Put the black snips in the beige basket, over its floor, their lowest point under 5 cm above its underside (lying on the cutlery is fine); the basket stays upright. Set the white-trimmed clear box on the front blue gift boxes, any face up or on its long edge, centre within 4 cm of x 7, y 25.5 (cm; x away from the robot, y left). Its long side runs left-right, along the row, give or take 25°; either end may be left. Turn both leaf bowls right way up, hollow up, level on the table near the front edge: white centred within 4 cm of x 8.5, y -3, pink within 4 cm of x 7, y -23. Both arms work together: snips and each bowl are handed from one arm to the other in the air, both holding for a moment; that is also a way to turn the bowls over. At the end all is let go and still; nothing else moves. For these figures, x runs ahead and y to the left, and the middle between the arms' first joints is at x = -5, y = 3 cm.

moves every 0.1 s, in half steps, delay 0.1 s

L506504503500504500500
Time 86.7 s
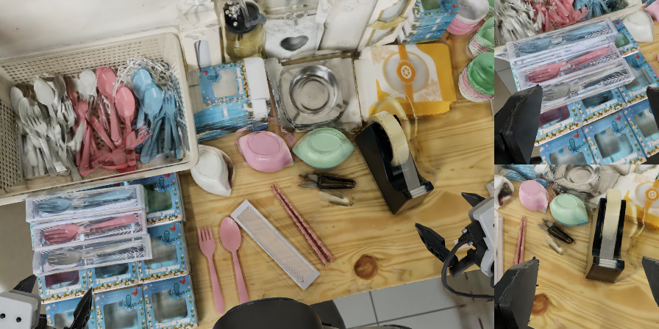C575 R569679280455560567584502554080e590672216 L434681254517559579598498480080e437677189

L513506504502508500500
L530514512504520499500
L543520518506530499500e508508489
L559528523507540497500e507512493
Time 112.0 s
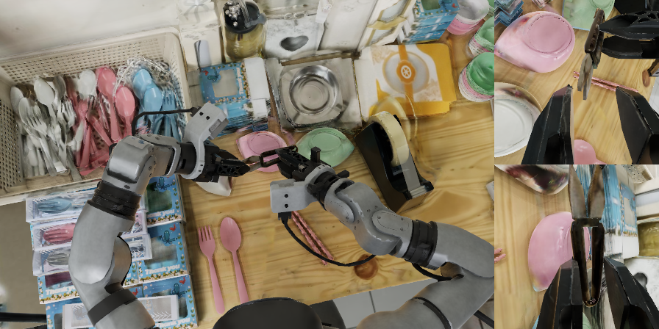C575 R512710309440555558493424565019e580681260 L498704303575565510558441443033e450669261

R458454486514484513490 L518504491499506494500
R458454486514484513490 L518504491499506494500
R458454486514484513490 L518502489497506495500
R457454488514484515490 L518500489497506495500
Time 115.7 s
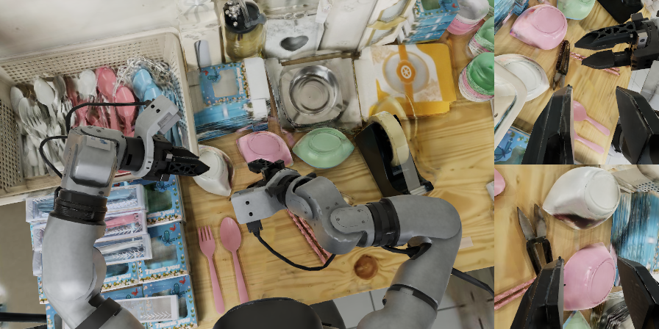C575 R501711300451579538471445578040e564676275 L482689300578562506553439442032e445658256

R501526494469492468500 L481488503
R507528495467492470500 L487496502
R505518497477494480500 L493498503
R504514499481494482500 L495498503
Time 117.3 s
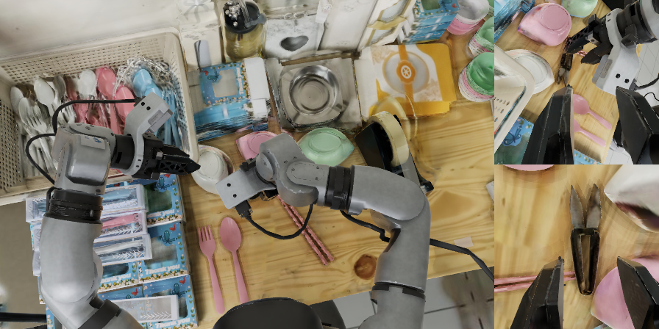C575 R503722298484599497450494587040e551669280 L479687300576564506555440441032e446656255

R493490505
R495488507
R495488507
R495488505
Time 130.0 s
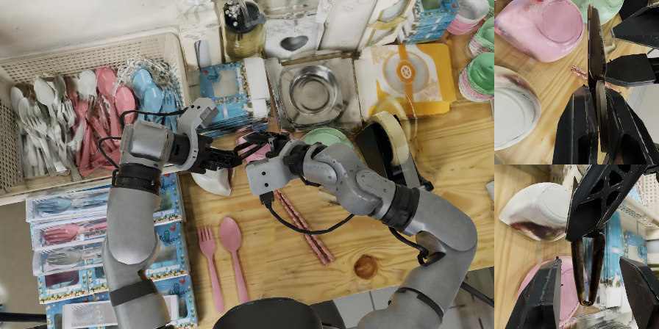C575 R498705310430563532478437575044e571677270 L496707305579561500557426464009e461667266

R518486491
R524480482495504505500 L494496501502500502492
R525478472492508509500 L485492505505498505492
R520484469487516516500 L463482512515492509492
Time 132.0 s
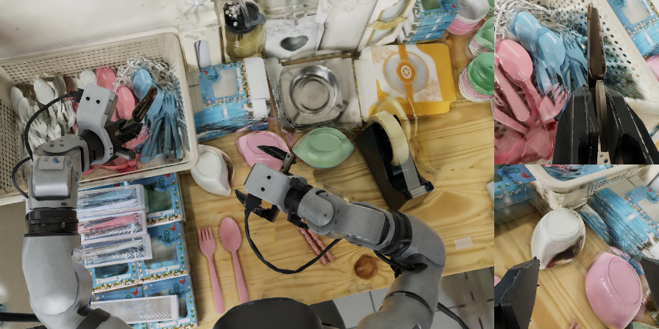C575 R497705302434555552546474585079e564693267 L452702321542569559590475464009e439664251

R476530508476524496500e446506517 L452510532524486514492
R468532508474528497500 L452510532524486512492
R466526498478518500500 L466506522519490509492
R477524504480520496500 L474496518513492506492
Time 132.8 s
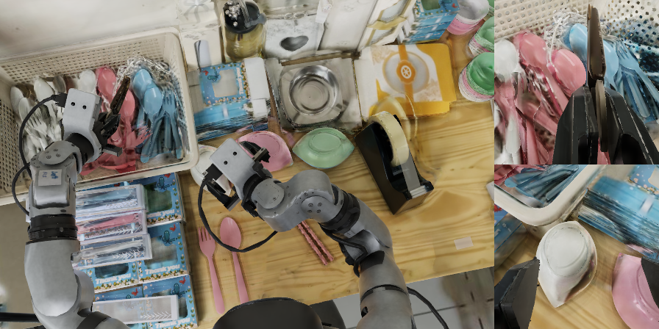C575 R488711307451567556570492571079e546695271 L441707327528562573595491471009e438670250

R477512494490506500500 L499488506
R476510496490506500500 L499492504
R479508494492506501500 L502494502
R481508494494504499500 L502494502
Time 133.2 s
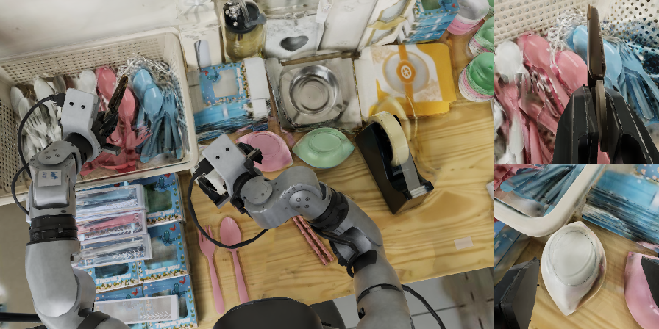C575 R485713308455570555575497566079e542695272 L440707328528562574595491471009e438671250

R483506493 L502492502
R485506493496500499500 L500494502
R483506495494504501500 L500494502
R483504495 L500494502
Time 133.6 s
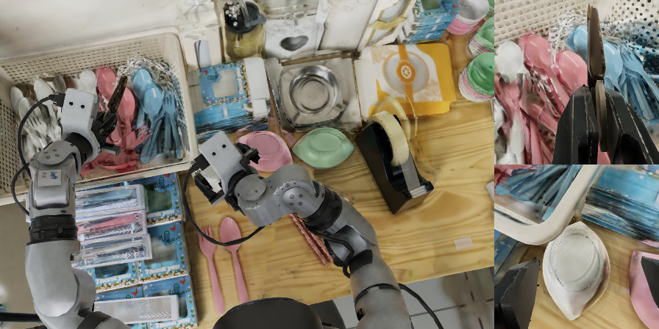C575 R484714309457572555578499562079e540695272 L440707328527562574596492472009e438671250

R487500494 L500494502
R489498492 L500494502
R491498492 L500494502
R491498492 L500494502
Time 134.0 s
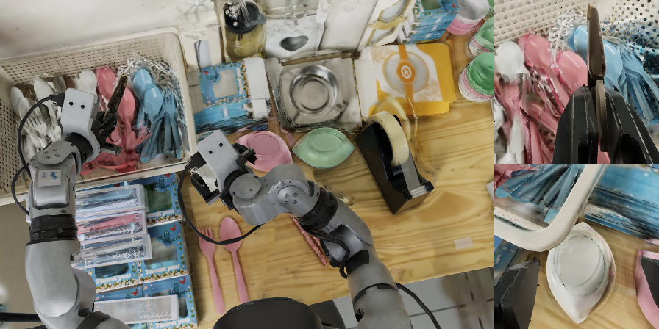C575 R483715309458573554580501561079e539695271 L440707328527562574596492472009e438671250

R491498492 L500494502
R491498492 L500494502
R491498492 L500494502
R491498492 L500496502
R491498492
R491498492
R491498492
R491498492
R493498493
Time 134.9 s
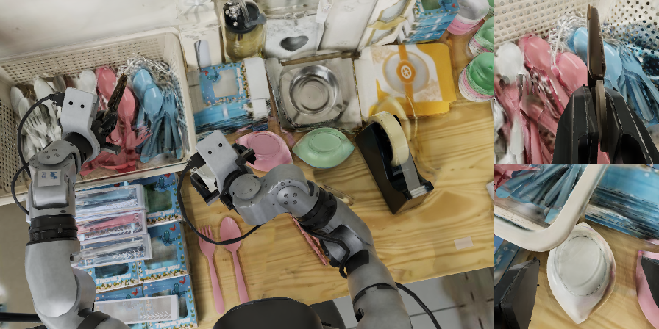C575 R483715308458573554579500561079e539695271 L440706328528561574595491472009e438671250

R495498495
hold
hold
hold
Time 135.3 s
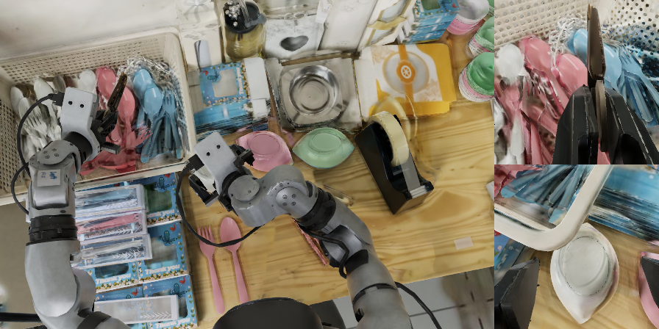C575 R482714308457572554579500562079e538695271 L440706328528561574595491472009e438671250

R498506498 L500506500
R496512499 L502510502
R495524503500498500500 L503520507
R497536506 L502528511
R499540506500498498500 L502534513
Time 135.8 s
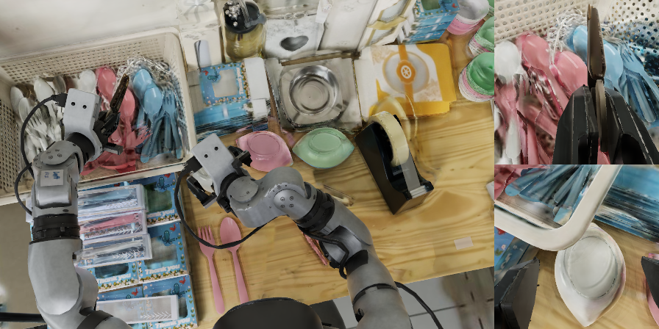C575 R480716307455572553577501563079e539695271 L441709329528561574595491472009e439673251

R501534508 L500534512
R501528506 L498532510
R503522507 L499522506
R505516505 L497518504
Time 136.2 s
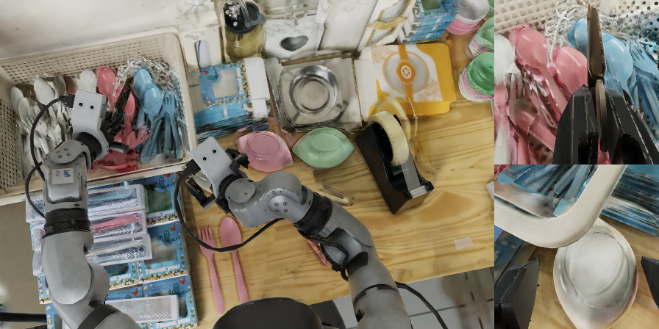C575 R480721308455572553576501565079e539696270 L441714331527561575596491472009e441676253

R505512505 L500516502
R506510503 L500518502
R508510503 L500516502
R508510503 L499516504
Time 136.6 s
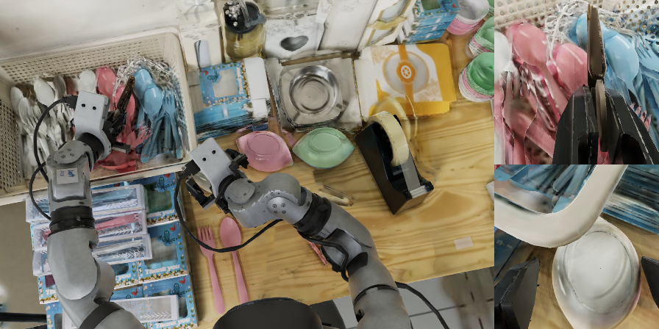C575 R479722308455572553576501565079e539696270 L441717332527560575596491473009e443677254

R506510503 L500516502
R505510505 L500514502
R506508503 L500508500
R506506503 L498506500
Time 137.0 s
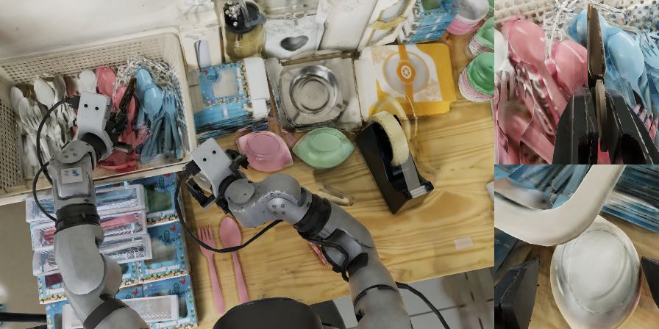C575 R479723308455572553576501565079e539697270 L442719333527560575596491473009e445678256

R506506503
R506504503 L496502497
R506504503
R506504503
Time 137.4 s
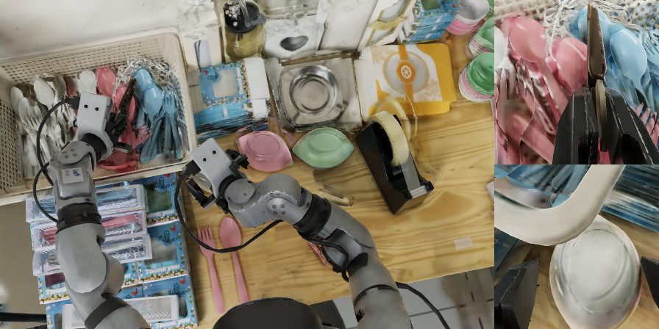C575 R479723308455572553576501564079e539697270 L442720333527560575596491473009e445679256

R506504503
R506504503
R506504503
R504504503
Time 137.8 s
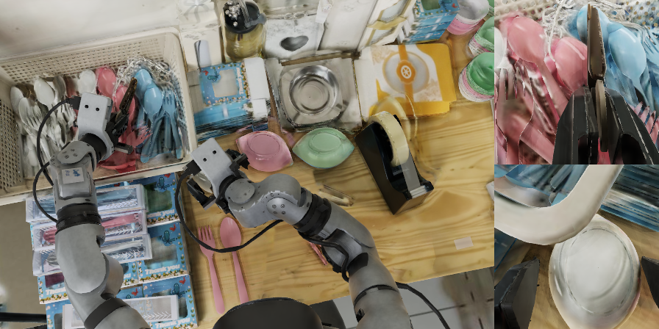C575 R480724308455572553577500564079e540697270 L441720332527561575596491472009e445679256

hold
hold
hold
hold
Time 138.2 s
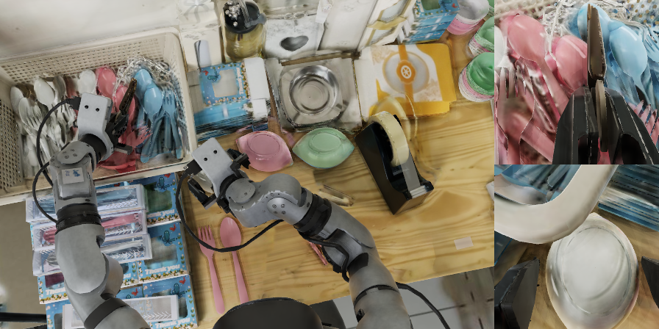C575 R480724309456572553577500564079e540697270 L441721332527561574596492472009e445679256

R500500500500500500494 L502498502502500500528
R500500500500500500494 L502498502502500500528
R500500500500500500489 L502498500500500500520
R500500500500500500489
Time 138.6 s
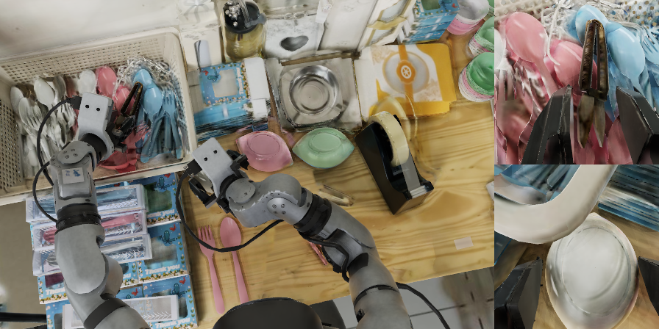C575 R480724309456572553577500564072e540697270 L442720332527561575596492471034e445679256

R500500498500498500489
R500500498500498500489
R500500498500500500494
R500500498500500500494
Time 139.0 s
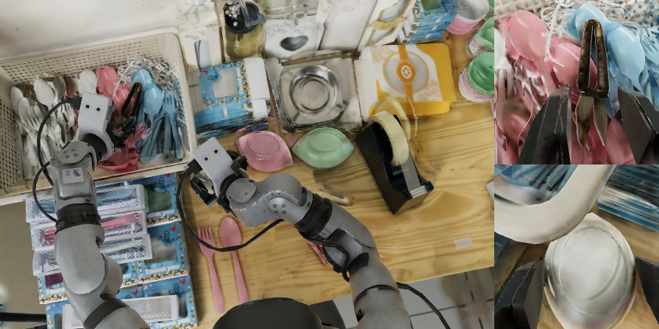C575 R480724309456572553577500564069e540697270 L442720332527561574596492472036e445678256

R505492495500500500494 L498488498
R512484492500498500504 L497476493
R525468484 L501450486503502496500
R532454479499498504500 L507434481503506494500
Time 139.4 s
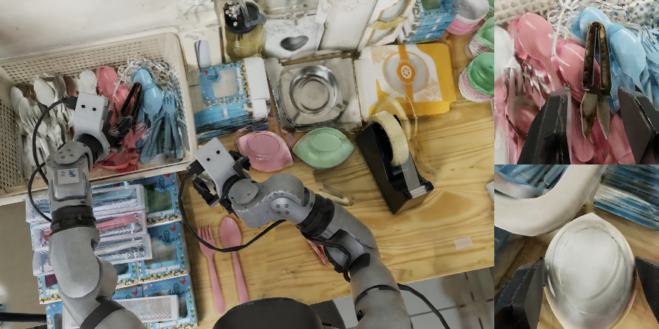C575 R482723308457572553577499564069e541697270 L440717331526561575596493472036e443677254

R537442474498496512500 L522426478505510485500
R541434477499494518500 L536426478506514477500
R537436484499494528500 L546436480512518470500
R530440489498492536500 L554444483515522464500
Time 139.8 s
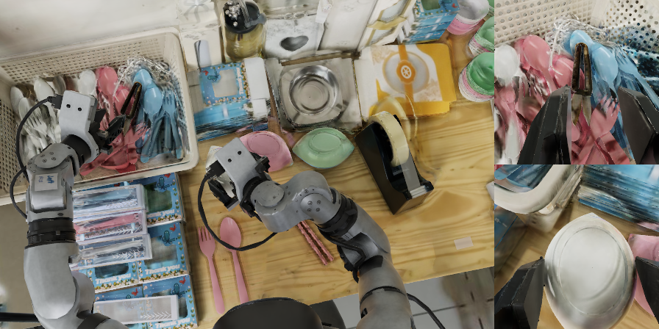C575 R490714305452570553577504564069e547698269 L441705327533557575594487468036e437672249

R523446498496492542500 L557448486518524458500
R517450505498492546500 L555450488518524458500
R517454509497492548500 L553448487518524458500
R523454516500494547500 L553446485518524458500
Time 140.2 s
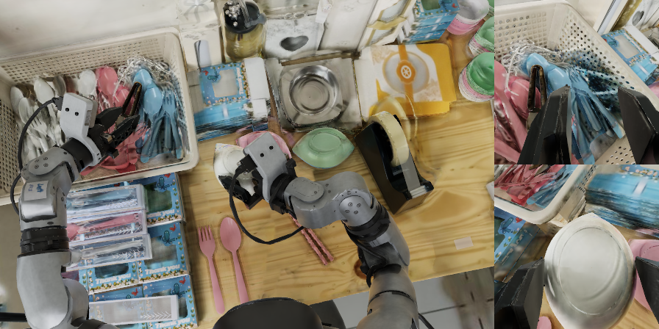C575 R493707304435559548571523567069e555699266 L450698325552543574585472456036e435672246

R523452516499494549500 L551448485518522457500
R523452516499496549500 L551448485518522457500
R523452516499496549500 L551446485520522457500
R523452518499496549500 L553444485520524457500
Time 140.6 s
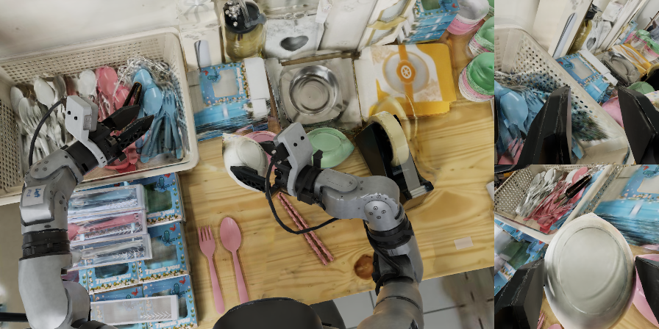C575 R498699307418536544557546568069e561702261 L459689322571519568568456441036e435675246

R520450516497496548500 L551446485520524457500
R518446515498494546500 L547448486518524457500e516532515
R510438510498492546500 L543452487518522458500e519534518
R503434507497490548500 L541454487517522460500
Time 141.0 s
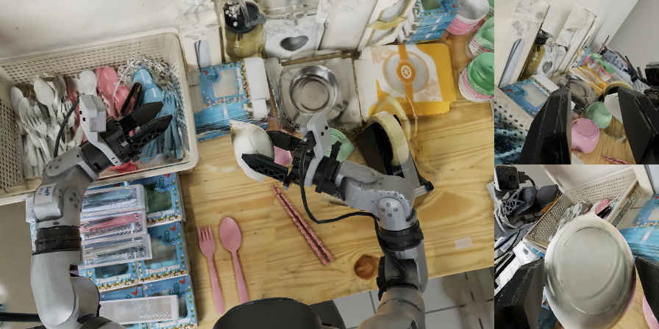C575 R501691309410512541539561569069e562703258 L469681320582493557546449428036e437679248

R495424503497488548500 L539456487517522462500
R490416500499486551500 L539458489517524460500
R488414498499486551500 L539458489518524458500
R490418498498488546500 L537458488517522460500
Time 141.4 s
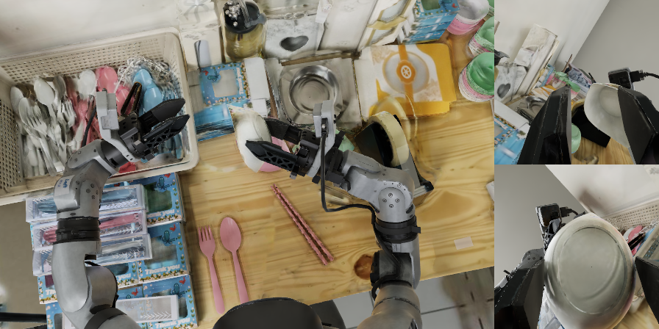C575 R500679311407487535517569570069e560703260 L477674318585470543523447418036e442683252

R494442497498490532500 L522466490513514472500
R494450497499490528500 L516472493510510477500
R494454497499490526500 L516476493510510479500
R492450497499490528500 L519476493510510479500
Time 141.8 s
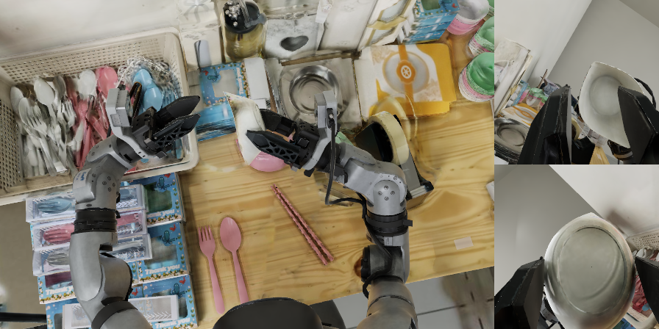C575 R499670311410471531501572570069e556703261 L481670317583456534509450414036e446685255

R497464495498494520500 L511480494507508485500
R497468495499494518500 L507484495506506489500
R497470495499494516500 L505488497503504492500
R495472495499494514500 L505490497503504492500
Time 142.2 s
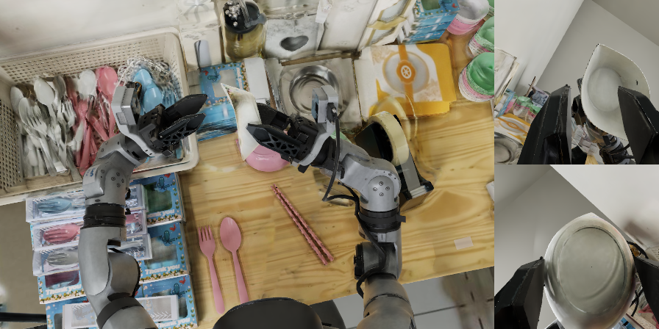C575 R498663311413459529490571569069e552703263 L484668316581448529501453412036e448685257

R495476493500494512500e477500506 L505490497503504492500
R495478493500494512500e477500504 L505490497503504492500
R495482495501494508500 L505490497503502494500
R496486497501496506500 L505490497503502494500
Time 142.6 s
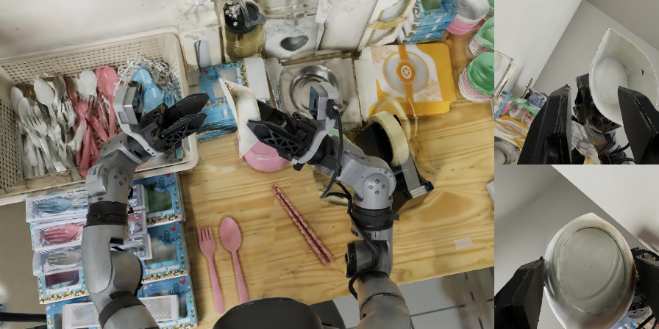C575 R497660311416453527483571569069e549703264 L485667316580447528499453412036e449685257

R495486495501494506500 L505490495503504494500
R495488495501496506500 L503494496503502494500
R495492495 L503494496
R495494493 L503494496
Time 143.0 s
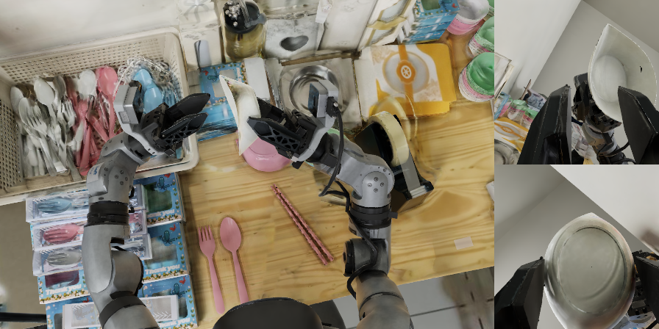C575 R497658312417451527480570568069e548703264 L485667316580446527499454411036e449685257

R497494493 L503494496
R495496493 L501494496
R495496493 L501494496
R495496493 L501494496
R495496493 L503494496
R495496493 L503496496
R495496493 L503496496
R497496493 L502496498
R497496493 L503496496
R497496493 L501496496
R497496493 L503494496
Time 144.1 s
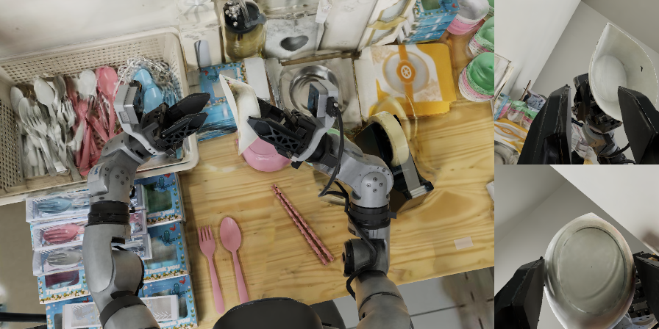C575 R497658311418450527480570568069e548703264 L485667316579445527498454411036e450685257

R497496495 L500496498
R497498495 L500496498
L501496496
L503494496
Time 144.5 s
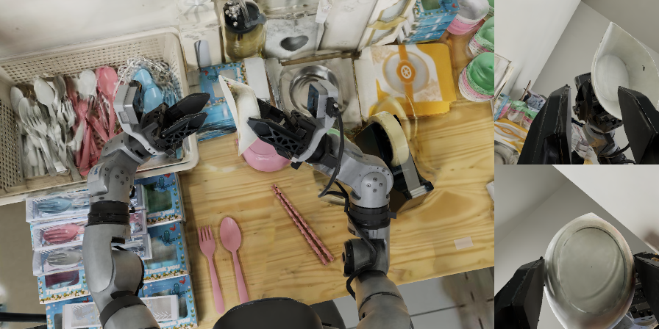C575 R497658311418450526479570569069e548703264 L485667316579445527498454411036e450685258

L503494496
L503494496
L507492497
L513488498500502500500
L524478500499504504500
L534470502501504506500
L538468505501504506500
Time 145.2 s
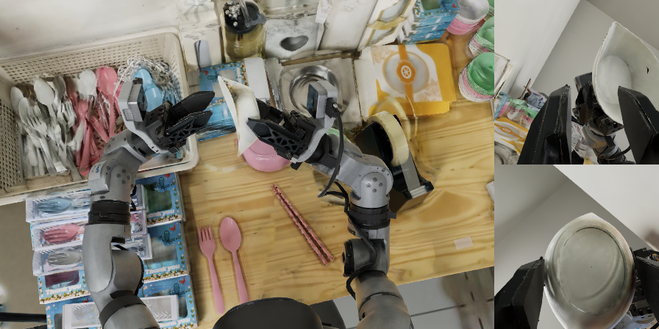C575 R497658311418450526479570568069e548703264 L487665316581447527499453411036e450685258

L540472503499504508500
L534478502497504506500
L527484499
L514490499500504500465
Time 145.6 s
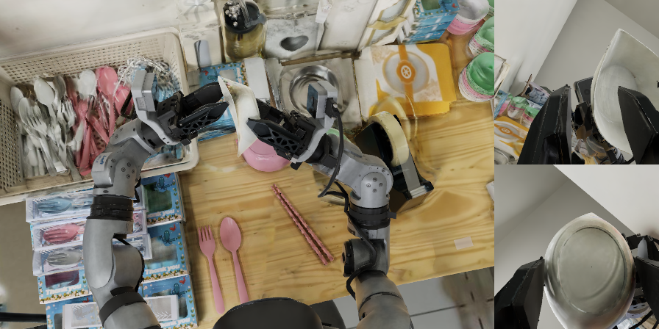C575 R497658311418450526479570568069e548703264 L493661318584452527501453412036e450682259

L511492496500504498465
L507494497500504498480
L505496497
L505498497e508510501
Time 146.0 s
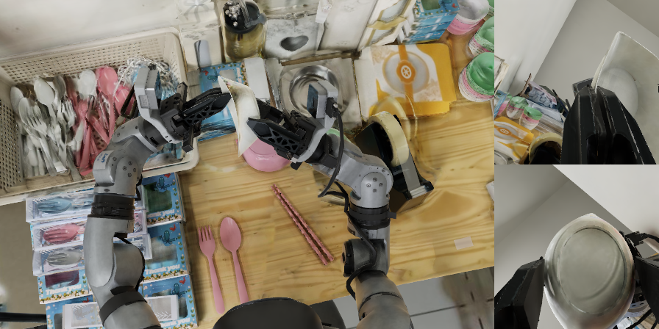C575 R497657311418449526479570568069e548703264 L494660318584453526501453412003e451681260

L505498497e506510501
L504496499
L505498497
L505498497
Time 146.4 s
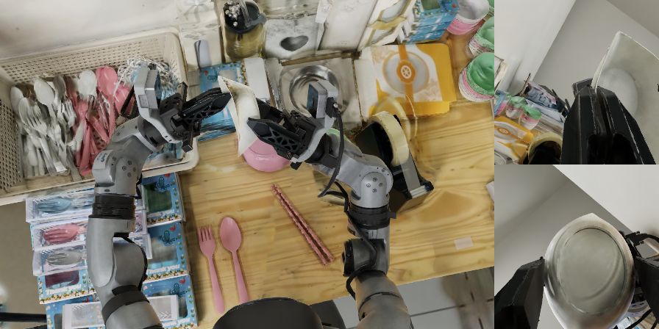C575 R497657311418449526479570568069e548703264 L494660318584453526500453412003e451682260

L507498497
L505498497
L505498497
L507498497
L505498497
L505498497
L505498497
L505498497
L507498497
L507498497
R500500502500500500514 L505498497
R500500502500500500511 L505498497
R500500502500500500507 L505498497
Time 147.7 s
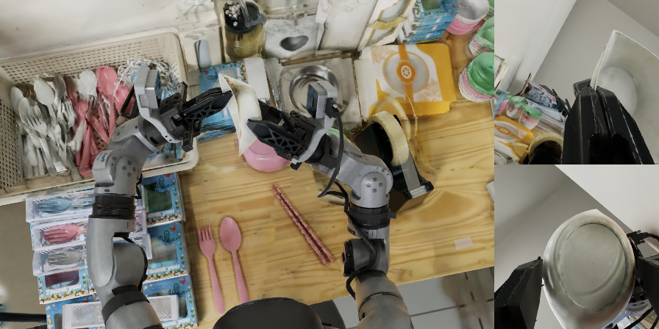C575 R497657310418449525478570569072e548703264 L494660318584453526501452412002e451682260

R503498505 L505498497
R504496503 L505498497
R503496505 L505496495
R512502502 L505496497
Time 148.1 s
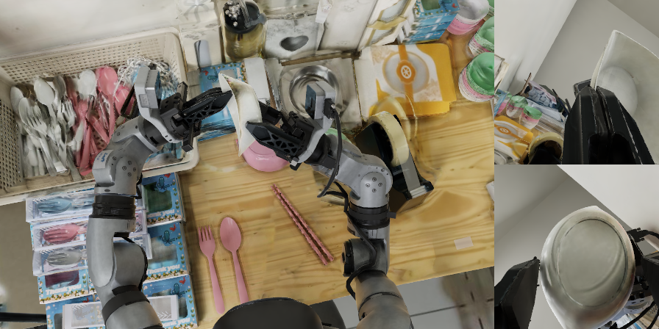C575 R496658310417450525479570568079e548703264 L494660318584453526501452412002e451682260

R520506500 L503496496
R531514497501502496500 L503504492500502502499
R538516495504502491500 L504510487501502506499
R540520495506500481500 L505526472501506514499
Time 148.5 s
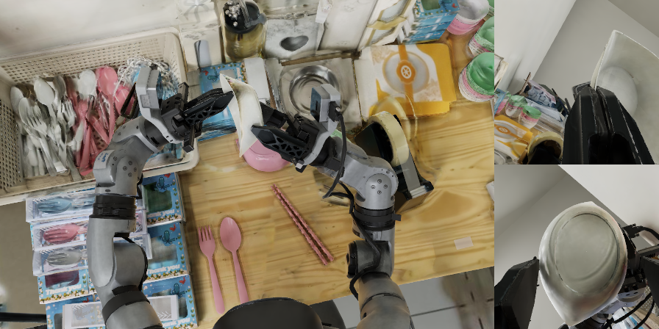C575 R499661310415453525481570569079e551703263 L494660317585454526501452412002e451682259

R541520495506498477500 L504538464500508522499
R535516498507498471500 L509554453498510532499
R526516503508498469500 L510562447498512536499
R518506503506500479500e518476515 L510548457499510526499
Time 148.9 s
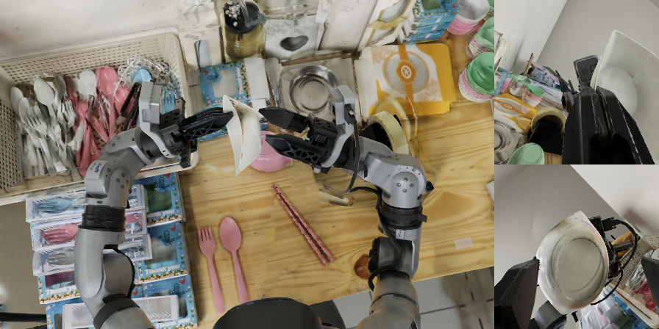C575 R504665308407469521493569572079e559699264 L494667311592467523504452412002e446684255

R515510507507500475500 L510550457499510528499
R517512507507500471500 L509556453498510532499
R519510509507502475500 L505550460499508528499
R515512507505500474500 L508552457499508528499
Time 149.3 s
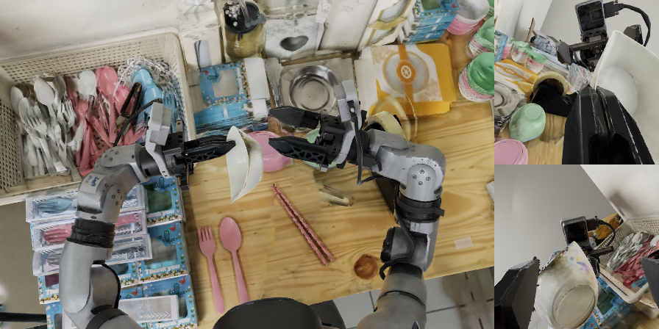C575 R506667308403486518505565576079e563694267 L495677303597485517508453412002e441684250

R517512507507500471500 L507558452498508532499
R515508509506502477500 L505548458499508528499
R515512509507500473500 L514548458499510530499
R517514507508500467500e532450504 L516556456500510536499e493504484
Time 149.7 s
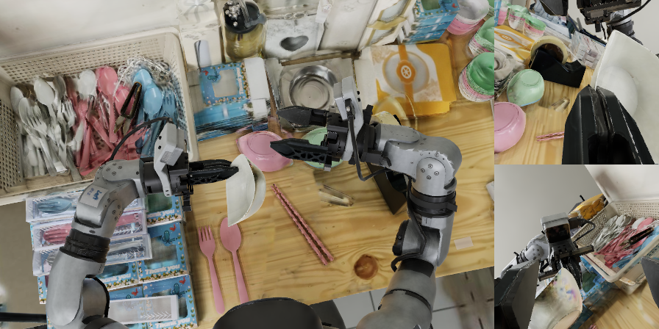C575 R508670308401503516515560579079e567688269 L496685296599503512512454412002e438683246

R517508509506502477500e531458499 L512544466499508526499e496508489
R513510506506500479500 L518540469499508528499
R511506504509498475500 L526540466500510533499
R516518513513500462500 L536550458501512541499
